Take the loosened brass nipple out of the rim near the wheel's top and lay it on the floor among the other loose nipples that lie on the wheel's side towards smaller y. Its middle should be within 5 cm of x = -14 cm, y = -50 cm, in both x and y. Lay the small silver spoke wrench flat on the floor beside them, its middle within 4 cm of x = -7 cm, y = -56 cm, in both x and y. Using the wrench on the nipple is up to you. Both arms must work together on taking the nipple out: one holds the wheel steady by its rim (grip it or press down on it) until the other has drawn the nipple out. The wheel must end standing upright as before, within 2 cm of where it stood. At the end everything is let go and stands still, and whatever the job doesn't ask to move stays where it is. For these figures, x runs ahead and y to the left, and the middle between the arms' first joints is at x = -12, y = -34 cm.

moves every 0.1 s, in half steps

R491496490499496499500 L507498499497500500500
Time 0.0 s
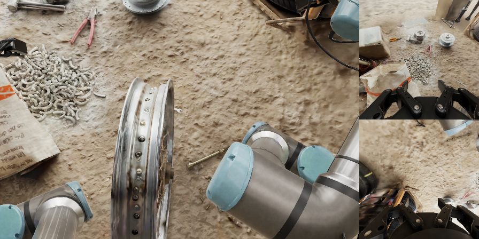C563 R588658415490588547402499480087 L390661376492589545598500518088

R480490478496492498500 L516494497494502500500
R456480453495484497500 L533490495489502499500
R433468431492476494500 L547484493483504499500
R407456401488466492500 L567476488476506500500
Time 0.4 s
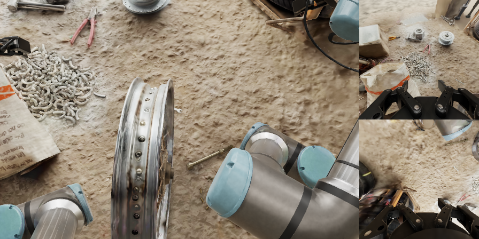C563 R583656411488589544403499475087 L393660375493591541599500517088

R387448378485456489500 L586472485470506500500
R371440361482450489500 L604464482462508499500
R360436349481446488500 L620460479456508499500
R356434341479444489500 L632456477452510497500
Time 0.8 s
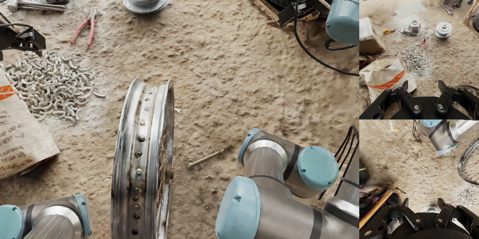C563 R568650395484592535410501456087 L405656373495596527599501514088

R355432340478442487500 L639452476451510498500
R355432337478440487500 L643452475448512498500
R357432338478440487500 L643450475448512498500
R357434338478440487500 L645450473448512498500
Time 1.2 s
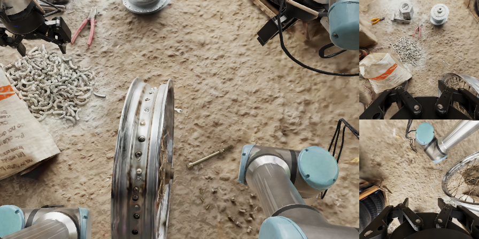C563 R550641376482596522424500435087 L422651370497600506600503509088

R357432338480440486500 L645450473448512498500
R357432338480440486500 L645452473448512498500
R357432338480440486500 L645452473448510498500
R357434338480442486500 L645456473448510498500
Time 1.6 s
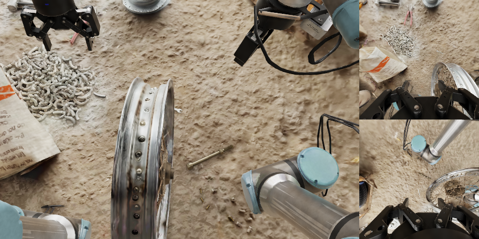C563 R533633357483598508442497418087 L439645367498599485600503503088

R355434337478442487500 L642458473448510498500
R351436341478442487500 L636466476451510498500
R348438344478442487500 L630472475453510499500
R344450366481446488500 L619484477459510499500
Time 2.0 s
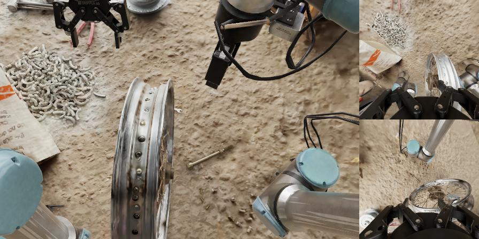C563 R515625338488599496463492407087 L456640365497593464600502498088

R341462384481448488500 L607492480462508499500
R345482418482454489500 L595498483467508499500
R347496446485460489500 L585502484470506500500
R366508469488466492500 L570504486476504500500
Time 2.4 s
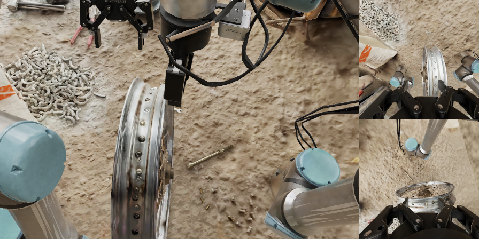C563 R496622327495599487482486403087 L467640362496587451600501495088

R382512484489472494500 L559504488480504499500
R410512492493478495500 L546504491485502498500
R432510496495484497500 L534504494489502499500
R456508499496490498500 L523502496492502499500
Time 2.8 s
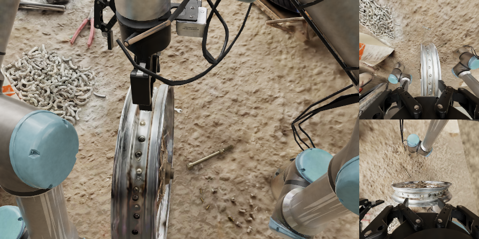C563 R484623326498599483491483402087 L473640361496584445600501494088

R473504500497494500500 L514502498
R486502499 L507502499
R492502499 L504500499
R496500498
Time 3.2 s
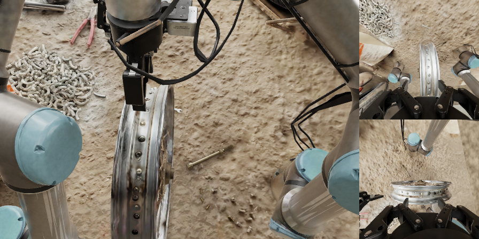C563 R482624326499598482493482402087 L474640361496583444600500493088

hold
hold
hold
R496508498500500500460 L499514493500500500460
R495518497500500500460 L497528487501500499460
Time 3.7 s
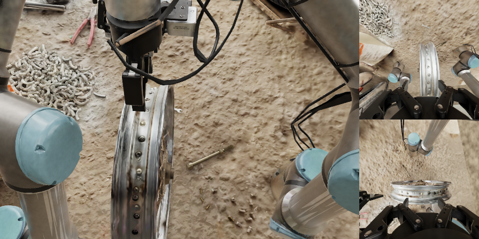C563 R482624326499598482493482402087 L475641361496583444600500493088

R493536495501500499460 L493546477501498499460
R492550491 L489558467
R494556490501498499460 L489562464500498497465
R494560490501498499461 L491562463500498497481
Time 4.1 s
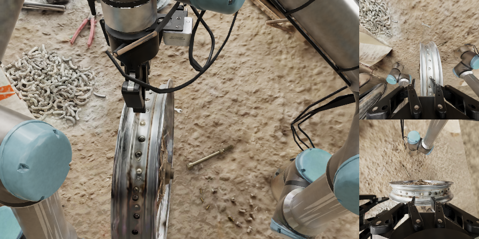C563 R480629325499598482493482402049 L474647358497583444600500494048

R495558488500498500476 L492554467501500499489
R496554490500500500479 L495544473500500500489
R499550490500500500482 L496532477
R499546490500500500492 L498524483
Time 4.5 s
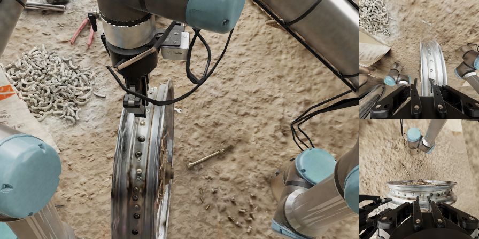C563 R480636324500598482494482402026 L473653354497583444600499494036

R501538492 L498518486
R502530493 L498514489
R502520496 L498510491
R502512496 L499506493
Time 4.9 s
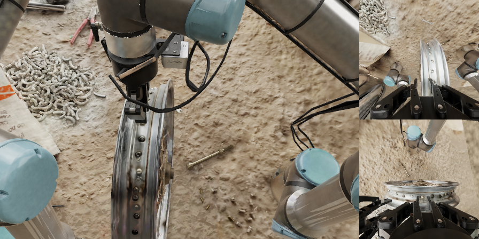C563 R480640323500598482494482402026 L473655353497583444600500493036

R501506499 L499502496
hold
hold
hold
hold
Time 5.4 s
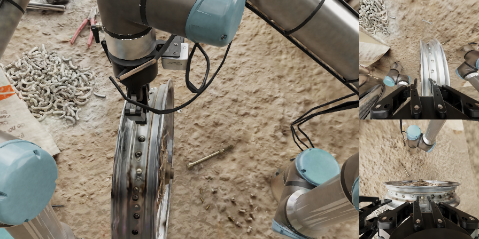C563 R480640323500598482494482402026 L473655353497583444600500493036

R503510497 L499500499501500499464
R503518495 L499500499501500499464
R502524493 L500500500501500499464
R500526494
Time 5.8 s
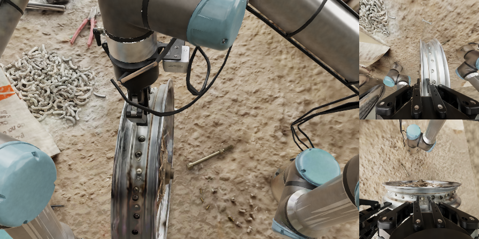C563 R480642323500598482494482402026 L473655352497583444600499493015

R500524494 L500500500500500500480
R499520496 L500500500500500500492
R500516497 L500498500500500500492
R500514497 L500498500500500500492
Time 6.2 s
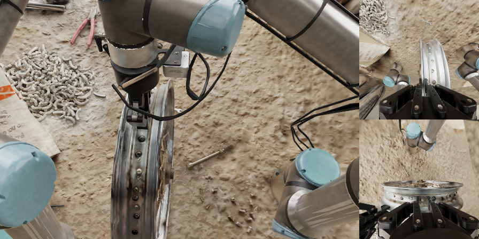C563 R480645322500598482494482402025 L473655352497583444600499493009

R500510497
R500506497
R499504499
hold
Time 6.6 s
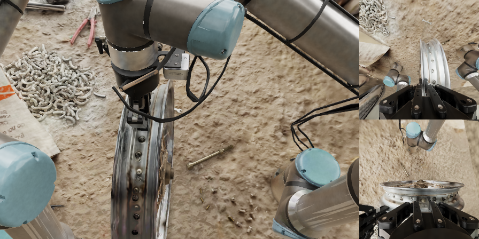C563 R480646322500598482494482402025 L473655352497583444600499493009

hold
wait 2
R500500500500500500474
R500500500500500500474
R500500500500500500474
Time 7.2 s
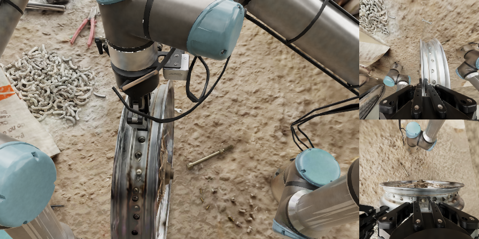C563 R480646322499598482494482402022 L473655352497583444600499493009

hold
R500500500500500500482
R503496503500500497488
R503496503501500499488
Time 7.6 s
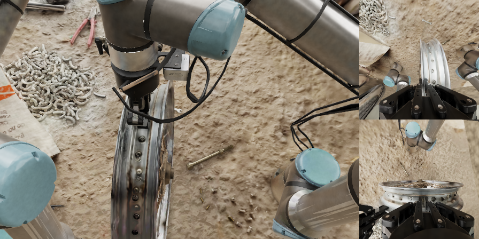C563 R480645321499598482494482402011 L473655352497583444600499493009

R503496503501500499488
R501498501
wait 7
R500492503
R501486504
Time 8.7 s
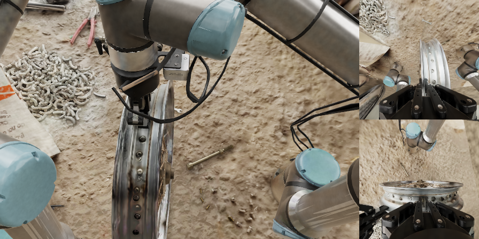C563 R480645321500598483494483402011 L473655352497583444600499493009

R500480506
R501476507
R499466508
R499456508
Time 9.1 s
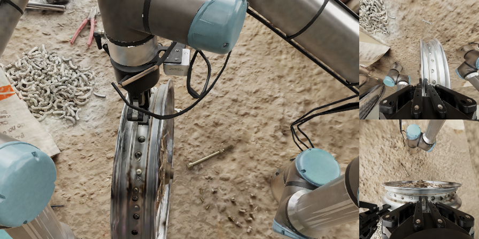C563 R480642322500599483494483402011 L473654352497583444600499493009

R498448510
R499444511
R499450508
R499458508
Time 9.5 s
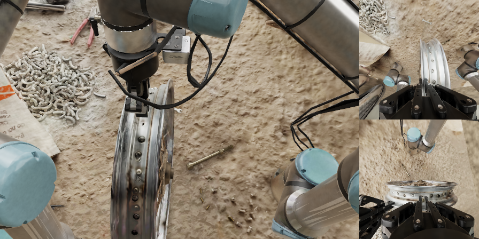C563 R480636323500599483494483402011 L473654352497583444600499493009

R500472506
R500484503
R500492503
R499496501
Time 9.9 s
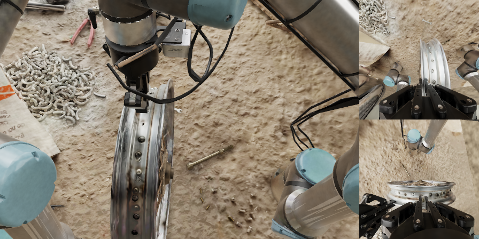C563 R480633324500599483494483402011 L473654352497583444600499493009

hold
hold
hold
hold
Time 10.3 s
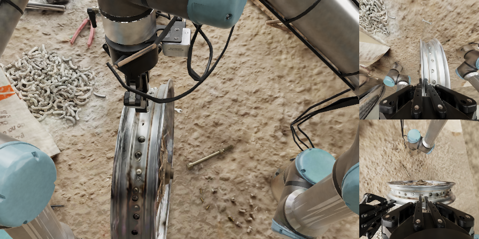C563 R480633324500599483494483402011 L473654352497583444600499493009

R516498500 L500500503500500500528
R530496498 L500500503500500500528
R565490495 L500500503500500500528
R600482492 L500500503500500500528
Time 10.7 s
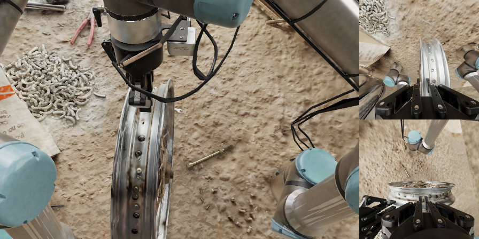C563 R484632324500599483494483402011 L473654352497583444600499493029

R638476490 L500502500500500500515
R668472487
R679482485 L499492508
R682494483 L500480516
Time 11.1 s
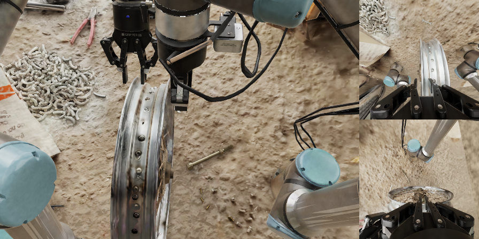C563 R502629323500598483494483402011 L473654353497583444600499493036

R664520480 L498464528
R646544478500498500490 L498452537
R616582474501496499490 L478448544
R594614473501494499490 L457446548
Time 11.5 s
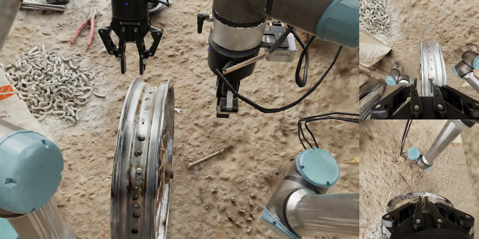C563 R520633320500599483494483402011 L472648357497583445600499493036

R567650470501492499490 L425454551
R547678469504492499490 L398462551
R532698466504492499490 L385472548
R523712466504492499490 L381480544
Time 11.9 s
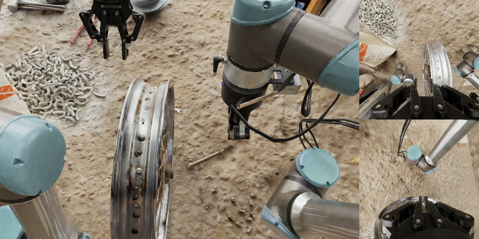C563 R526653317501599484498484401011 L461643363497583444600499494036

R519718464504492499490 L393486536
R518720466504490499490 L405488528
R516722464504490499490 L427492520
R516722464504490499490 L444496515
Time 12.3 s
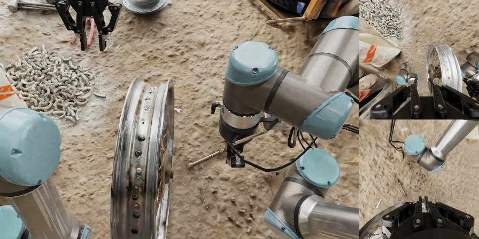C563 R528679313502599486501486401011 L450642367497583445600499494036

R516722464504490499490 L464498508
R516722464504492499490 L480500504
R518720463504492499490 L489500502
R518720463504492499490 L494500500
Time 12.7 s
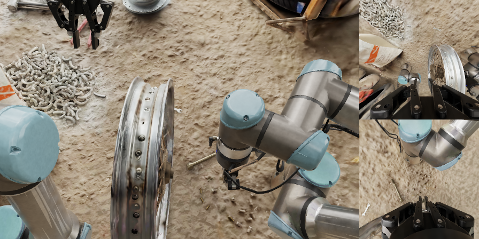C563 R530706309504599488505487401011 L446641367497583444600499494036

R518712466504492499490
R516702467504492499490
R516682470503492497490
R516664473503494497490
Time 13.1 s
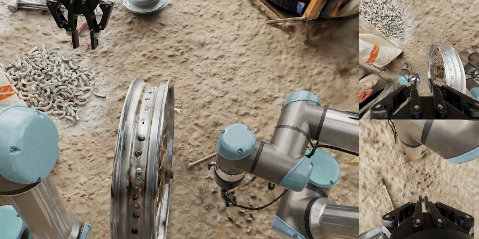C563 R531730305504599489508489401011 L446641367497583444600499493036

R514636477503494497490
R512614481
R511586485
R508566488
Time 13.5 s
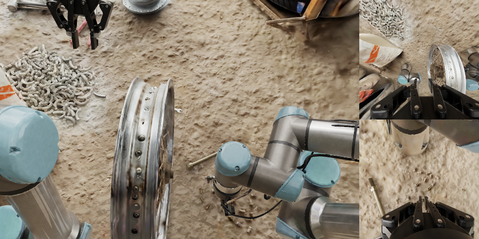C563 R532744303505599491510490401011 L446641367497583444600499493036

R506542492
R503526495
R503514497
R501508499
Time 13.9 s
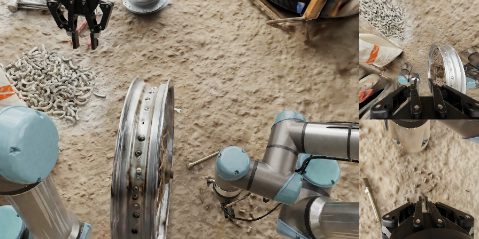C563 R533748302505599491510490401011 L446641367497583444600499493036

R501506499
R501504499
hold
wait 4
R501516501
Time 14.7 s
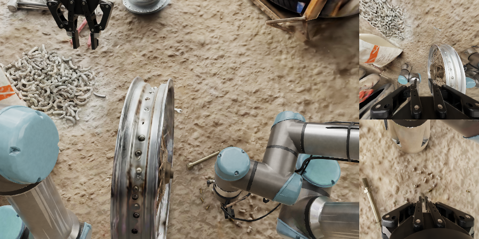C563 R533749302506599491510490401011 L446641367497583444600499493036

R500532503500498500490
R500542503
R498550504
R499542501
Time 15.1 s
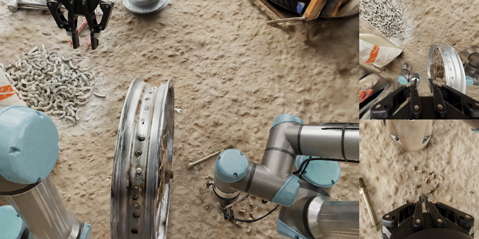C563 R533753302506599491511490401011 L446641367497583444600499493036

R499534501
R499526501
R499522501
R499514501
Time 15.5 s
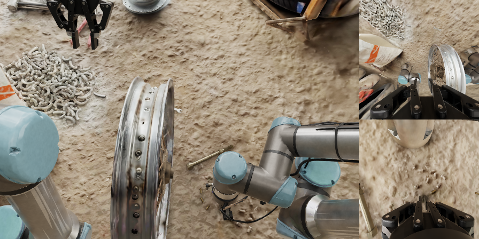C563 R533757302506599491511490401011 L446641367497583444600499493036

R500510500
R500504500
hold
hold
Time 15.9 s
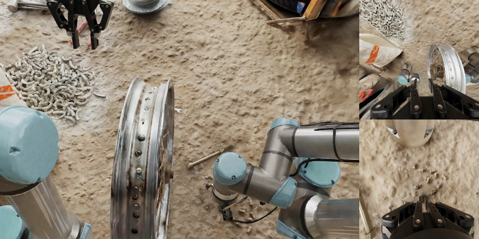C563 R533758302506599491511490401011 L446641367497583444600499493036

hold
R499500501501500501514
R499500501501500501509
R499500501501500501509
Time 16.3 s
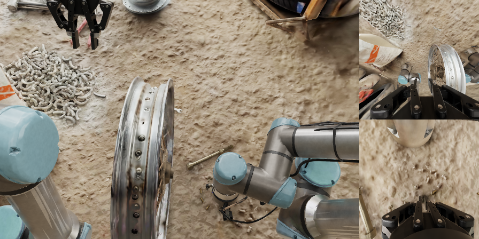C563 R533758302506599491511490401012 L446641367497583444600499493036

R499500501500500500509
R500500500500500500509
hold
hold
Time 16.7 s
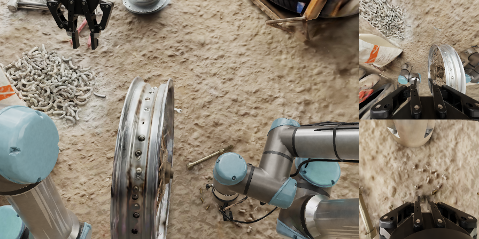C563 R533758302505599491511491401020 L446641367497583444600499493036

hold
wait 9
R499482501500500500515
R499466501500500500515
R497446503500500500515
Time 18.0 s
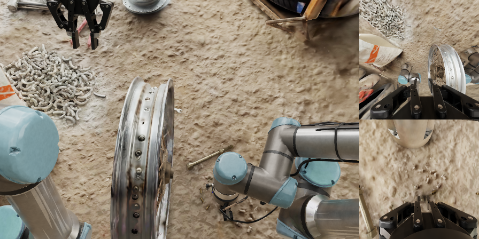C563 R533756302506599491511490401024 L446641367497583444600499493036

R498432504500500500515
R496430522501504501508
R495430542501506504500
R488440586504514507500
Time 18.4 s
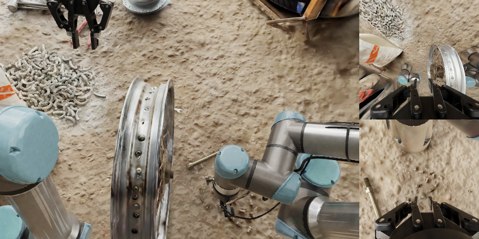C563 R532748305505599491510491401036 L446641367497583444600499493036

R484450624505520512500
R479464663508524515500
R477476688509528516500
R475486707510532518500
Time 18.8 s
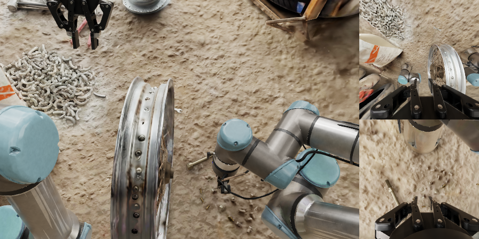C563 R530744322499600493501493400036 L446641367497583444600499493036

R474492715510534518500
R474496721510534518500
R475498722509534519500
R473500722509534519500
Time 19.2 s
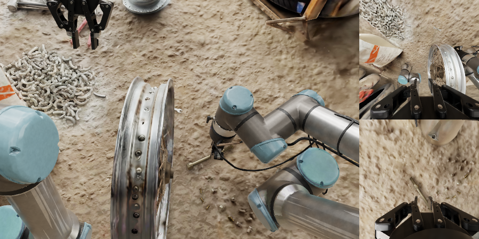C563 R526743348490600498487497401036 L446641367497583444600499493036

R471500724509534519500
R458504711510534518500
R448508701510532518500
R430514669509530516500
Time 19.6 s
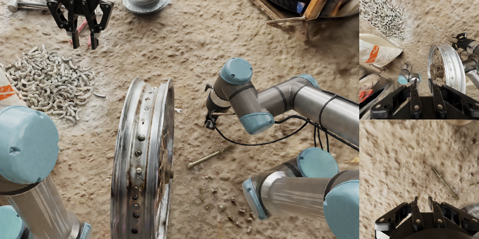C563 R521743373483598504474499404036 L446641367497583444600499493036

R416518641508526515500
R400522602505522512500
R389526571504518510500
R394526546504514507500
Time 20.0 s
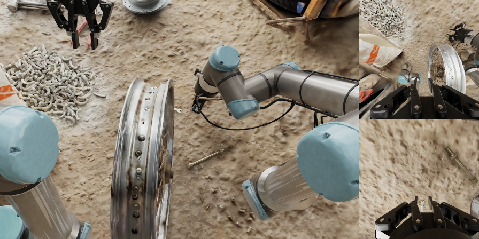C563 R510745387478597508464500407036 L446641367497583444600499493036

R399526531504512507500
R419522521502508506500
R437518513503506503500
R458512507
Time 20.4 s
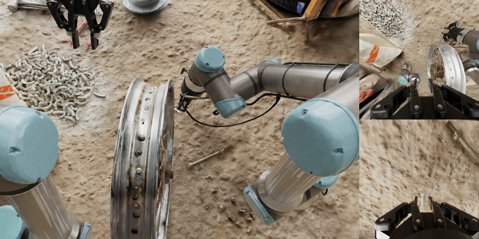C563 R500748390476597510461500408036 L446641367497583444600499493036

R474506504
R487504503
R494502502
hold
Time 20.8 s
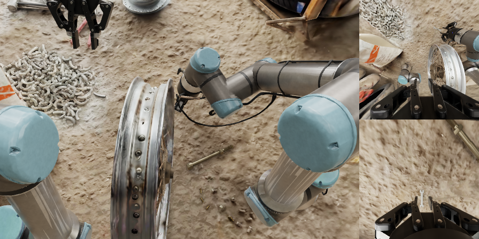C563 R498749391476597511460500408036 L446641367497583444600499493036

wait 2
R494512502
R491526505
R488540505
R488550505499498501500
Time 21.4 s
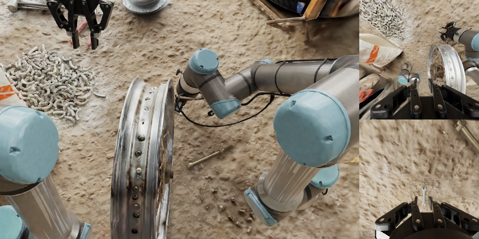C563 R497751391476597511460501408036 L446641367497583444600499493036

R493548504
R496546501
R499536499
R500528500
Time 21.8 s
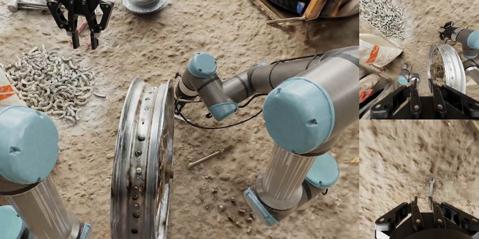C563 R496756392476596510461500408036 L446641367497583444600499493036

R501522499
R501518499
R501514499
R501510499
